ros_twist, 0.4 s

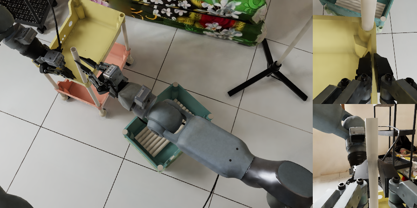R 454 347 564, 22 97 7, 98 -22 0, 15. L 454 416 380, -1 -62 -78, -100 2 0, 5. Camera 161 -5 1334, 31 12 -94, 37 -93 0

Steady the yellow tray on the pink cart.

right_twist: {linear: {x: 0.005, y: 0.029, z: -0.011}, angular: {x: -0.13, y: 0.03, z: 0.01}}
right_gripper: {position: 0.000}
left_twist: {linear: {x: 0.000, y: 0.000, z: 0.000}, angular: {x: 0.00, y: 0.00, z: 0.00}}
left_gripper: {position: 0.000}
